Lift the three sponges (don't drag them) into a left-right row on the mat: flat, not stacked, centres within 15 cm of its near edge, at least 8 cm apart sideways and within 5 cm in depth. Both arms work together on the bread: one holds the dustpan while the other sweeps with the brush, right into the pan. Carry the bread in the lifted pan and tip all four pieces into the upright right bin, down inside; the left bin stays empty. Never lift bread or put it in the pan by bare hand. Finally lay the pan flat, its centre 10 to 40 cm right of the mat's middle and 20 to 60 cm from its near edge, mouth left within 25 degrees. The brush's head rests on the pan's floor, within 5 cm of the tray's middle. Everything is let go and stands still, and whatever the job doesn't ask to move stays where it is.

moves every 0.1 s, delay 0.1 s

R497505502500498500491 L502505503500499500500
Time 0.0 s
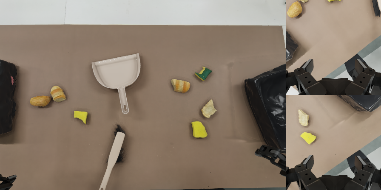C581 R598646220498600498578500437085 L397648217499600494578497437085

R494510504500495500491 L504509505500498500500
R479530513500482500491 L516529518501492500500
R465549521501471500490 L527547530501487500500
R446569532501455500500 L542566547502479500500
R431582541501444500500 L554580560502474501500
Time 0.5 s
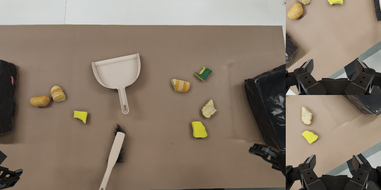C581 R594651224499600499585500447076 L400653221500600495581497441085

R427590542501440499500 L562588569502470501500
R427595541501441499500 L567593574502467501500
R441597531501452499500 L566595573502467501500
R454597522500463500500 L564595571502468501500
R470589512500477500500 L553586559502474501500
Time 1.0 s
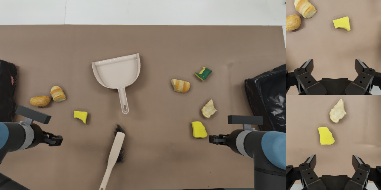C581 R574677237500600500600500501075 L418677242500600498595499469085

R482580505500486500500 L543577548502479500500
R491560500499493500500 L530558532502486500500
R495544498499496500500 L519541520501491500500
R498527497 L511525511500495500500
R499517496 L505514505
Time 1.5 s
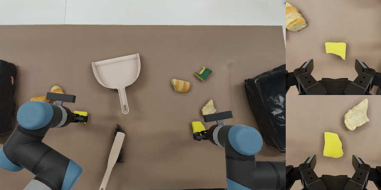C581 R569697240500600501599500517075 L430698256500600500599500489085

R499510496 L503508502
R499506496 L501504500
R499504496 L501503500
R499503496
R499503497
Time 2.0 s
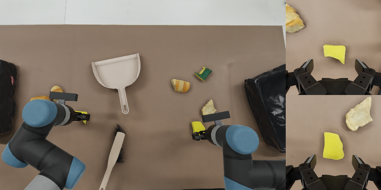C581 R568700239500600500598500518075 L431701257500600500600500491085

R500502498
R500502499
hold
hold
hold
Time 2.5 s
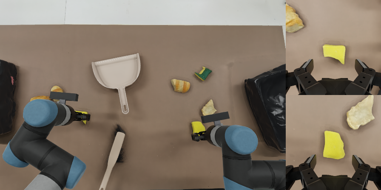C581 R568701239500600500598500518075 L431701257500600499600500491085

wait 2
R499502505 L501502504501501500494
R497505510 L501505509501503500494
R497515511 L501515509501503500494
R496524512 L501525509500503500490
R497531509 L500533506
R498535507 L499537504
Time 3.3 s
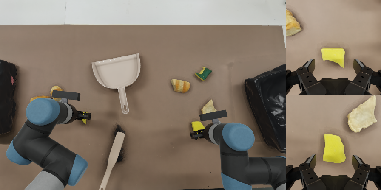C581 R568704241500600499598500518075 L432704259501600500599500488079

R499533504 L498535502
R499529502 L497531500
R500522500500499500460 L497523499500500501460
R500515500500499500460 L497517499500500501460
R500509499500499500460 L496511499500500501460
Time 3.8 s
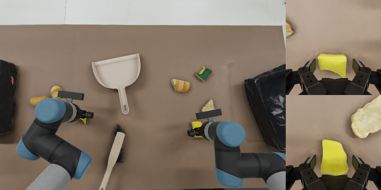C581 R567713242500600500598500518074 L432713260501600500599499488075

R500505500 L497507499
R500502500500500500460 L497504498500500501460
R500501500500500500460 L497503498500500500460
R500501499500500500460 L497502498499500500460
R500500499500500500460 L498502498499500500460
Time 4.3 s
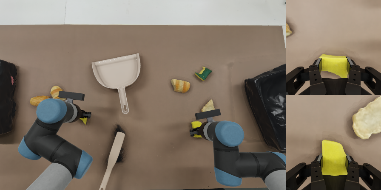C581 R567715242500600500598500519043 L432715260500600500599500488048

R500500499500500500460 L498502499499500500460
L498501499
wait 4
R500492500 L499495500
R500484500 L499489499
R495473494500504500490 L500477493500497501490
R490464488500508500490 L503467487500495500490
R475468468501519500490 L508467466501486500490
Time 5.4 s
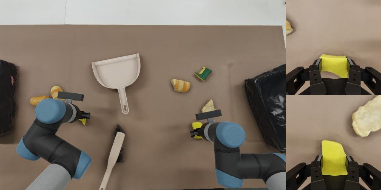C581 R567712241500600499598500518043 L431713259500600499599500488048

R463475450501529500490 L513471445501479500490
R450484432501538500490 L518480424501471500490
R442492419500545500490 L521487408501465500490
R441496417500545500490 L522493399500462500490
R443499418500544500490 L522496395500460500490
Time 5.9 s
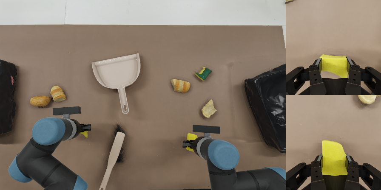C581 R556705226500600500599500488043 L435706241500600500599500511048

R454507434500536500490 L521498401501462500490
R465515449500528500490 L519499409501465500490
R478524467500518500490 L515508430501473499490
R487530481500511500490 L511516448501480499490
R493527490500506500532 L507524468500488499490
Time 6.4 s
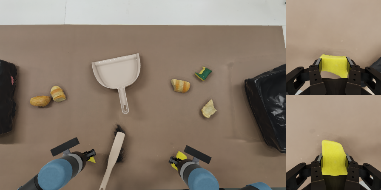C581 R543708207500600500589500454043 L441706213499600500588501547048

R497522495500503500532 L505529482500493499490
R498515498500501500532 L503524491500496500532
R499509499500500500532 L503519496500498500532
R499505499500500500524 L502512498500499500532
R500502500500500500509 L502506499500500500532
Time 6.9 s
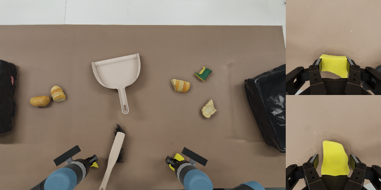C581 R541714205500600500587500451070 L442713207500600500584501554049

L502503499500500500528
L502501500501500499514
L502500500
L502499500
L502499500
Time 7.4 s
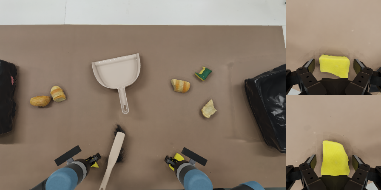C581 R541714205500600500587500451074 L442715207500600500584500554079

L502499500
hold
hold
hold
hold
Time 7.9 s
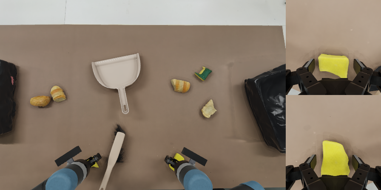C581 R541715205500600500587500451074 L443715207500600500584499554079

hold
R500496500 L499493500
R500492500 L499486500
R502479507 L504464497500505501500
R504467515 L508444495501510501500
R512457538500501500487 L521426486504525501472
R519451558500502500487 L532415477507539501472
R527453578501502500487 L543418468510553501472
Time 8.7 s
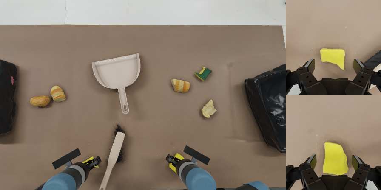C581 R543708208500600500587500451074 L445703205500600501588500547079

R532457592 L551425462511562501490
R536468601501503500500 L549445463511561501482
R538478606 L546462465510557501500
R539487609 L535478474508543501500
R540493610500503500500 L525488481506530501500
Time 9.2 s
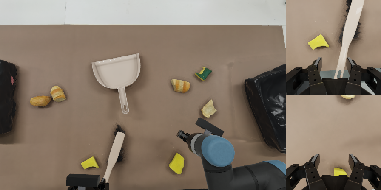C581 R551697235500600500586500449061 L458684195502599512599499490051

R540497610 L515493489504518500500
R540500610500503500500 L509496494502510500500
R540503610500503500500 L505497497501505500500
R540506611500503500500 L503499499
R539509609500503500500 L502499500
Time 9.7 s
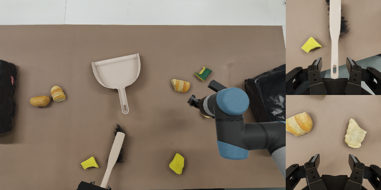C581 R563696268500600500584500446061 L463682192504599515595500470051

R539510608
R535511597500503500500
R531511586
R523510563
R516509544
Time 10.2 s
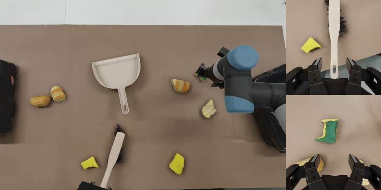C581 R574699299500600500583500444061 L463681192505599515595500469051

R510506527
R505504515
R503502508
R501501504
R500500502
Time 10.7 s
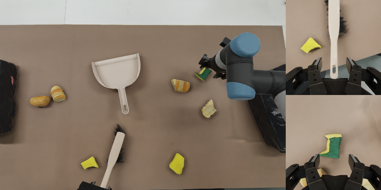C581 R577701307500600500582500443061 L464681192505599515595500469051

hold
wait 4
R502503503500504500500 L501505503
R504506507500508500500 L503510507
R505516508500509500500 L503526507
R505525508500509500500 L502542506
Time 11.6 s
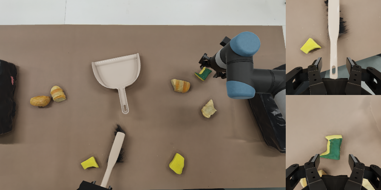C581 R577702308500600500581500441061 L464682192505599515595500469051

R504532506500506500500 L500553504
R502536504500504500500 L499559502
R501534502 L498553501
R501531500 L498546500
R501523499500501500460 L497533500
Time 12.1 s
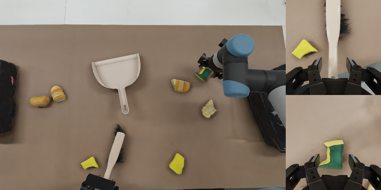C581 R578710310500600500577500436061 L465696194505599515595500469051

R501517499500501500460 L497522499
R501511499500501500460 L497514499499500500460
R501507499 L498509499499500500460
R500505498500500500460 L498505499500500500460
R500503498500500500469 L498504500
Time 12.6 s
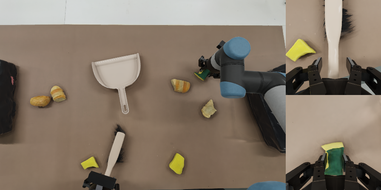C581 R578714310500600500577500436028 L465703194505599515595500470046

R500502498500500500475 L498502500500500501460
R500502499500500500475 L498502500500500501474
R500501499500500500475 L498502499500500501479
L499501499500500501479
L499501500500500501479
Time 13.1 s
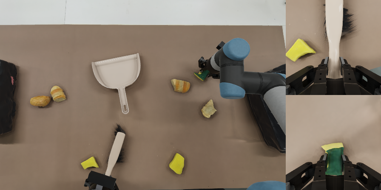C581 R578715310500600500577500436026 L465703194505599515595500470022

hold
R500492500 L499496500
R500485500 L499491500
R496468495499499500490 L493477503500499500490
R492452491500498500490 L487464506500497500490
R478450475500494500490 L470453514500493500490
R465453460501490500490 L454446522500489500490
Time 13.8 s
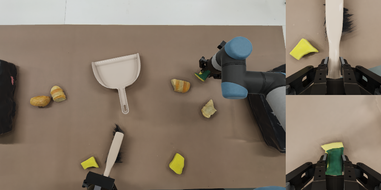C581 R577710308500600499577500436026 L463699194504599515596501471022

R451466442501485500490 L438449530500485500490
R441477429501482500490 L427453536500482499490
R435486421501480500490 L420465540500480499490
R432491416501479500490 L416476542500479499490
R430494414501479500490 L415485544500479499490
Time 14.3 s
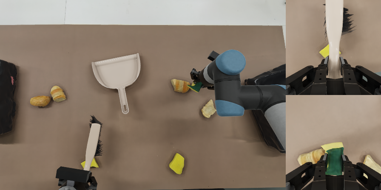C581 R563702291500600499585500448026 L445686203502599515599501486022

R430495413501479500490 L414491545500479500490
R429495413501478500490 L414495546500479500490
R429496413501478500490 L414498547501479500490
R429496413501478500490 L413501549501479500490
R429496413501478500490 L413504550501479499490
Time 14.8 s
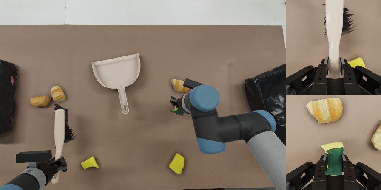C581 R542701265500600500595500468026 L419683217498599515600501508022

R430496413501478500490 L413506551501479499490
R430496413501479500490 L414508552500479499490
R430496412500479500490 L422509547500481500490
R430497412500479500490 L430509543500483500490
R430497413500479500490 L448508532500487500490
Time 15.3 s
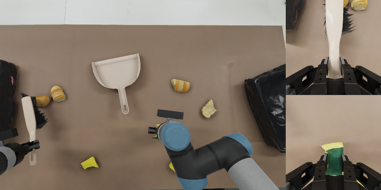C581 R521701238500600500599500490025 L393686232495599515596500529022

R431497413501479500490 L463507523501491500490
R436503421501480500490 L478504515501495500490
R442510428501482501490 L488502509
R456523445501486501490 L494500505
R468534460501490501490 L498499504
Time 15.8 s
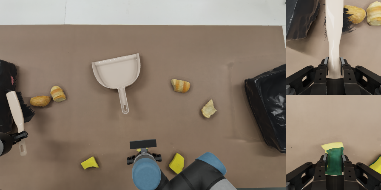C581 R502702214500600500599500511025 L382688238493599514593501538022

R479537475500494500490 L499498503
R488537485500497500490 L500498502
R493529492500498500533 L500498501
R496521496500499500533
R497512498500499500533
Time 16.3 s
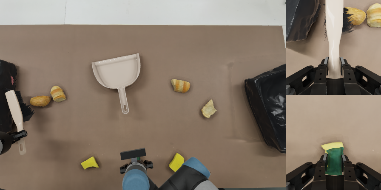C581 R496712206500600500599500517025 L382688239493599515592500538022

R498506499500499500533
R498502499500500500524
R498501499500500500510
R499500499
hold
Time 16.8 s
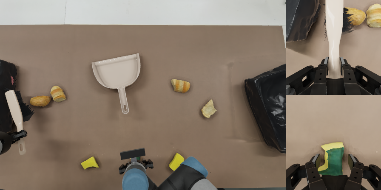C581 R496715205500600500599500517059 L382688239494599515592500538022

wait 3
R499494501
R499489501
R498475510501500501500
R496461519502499501500
R491449544505499501500
R487441566508499502500
R484437588510499502500
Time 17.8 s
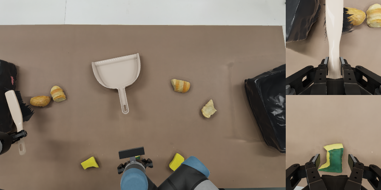C581 R494707209500600501598500518059 L382688239494599515592500538022

R481434603512499502500
R480434612512498502500
R480435617513498502500
R480443619512498502500
R480451619512498502500
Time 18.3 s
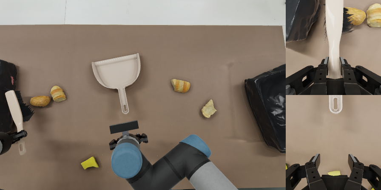C581 R488689239497599512598500519059 L382688239493599515592500538022

R482466608511499502500
R485478597510499502500
R489487572508499501500
R493493552506499501500
R497496532504500500500
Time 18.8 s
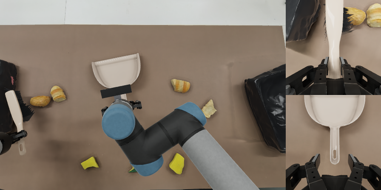C581 R482679269495597523598500521059 L382688239493599515592500538022

R499498519
R500499511
R501499507
R501499505
R501499503
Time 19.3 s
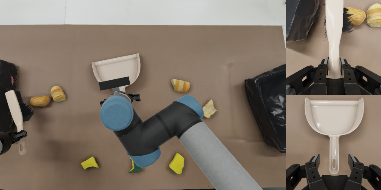C581 R481678275495597525598500521059 L382688239493599515592500538022

R501499502
hold
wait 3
R499505503
R497510508499499501500
R497527508
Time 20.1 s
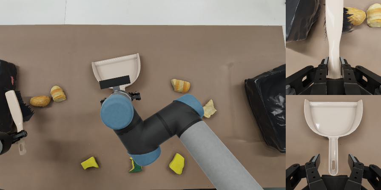C581 R481678276495596526598500521059 L382688239493599515592500538022

R497542508
R497553505
R498560502
R499554500
R500546499
